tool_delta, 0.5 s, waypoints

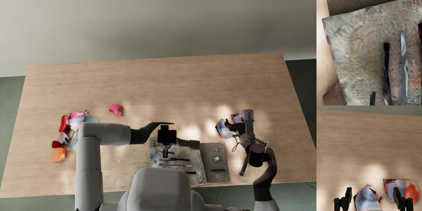R 365 1111 457, -7 55 83, 99 -2 10, 71. L 21 1238 335, 1 100 -1, -5 -1 -100, 7. Camera 1304, -1 90 44, 100 1 0

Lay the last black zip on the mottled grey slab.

R500499500500500500500 L514499512500500500493
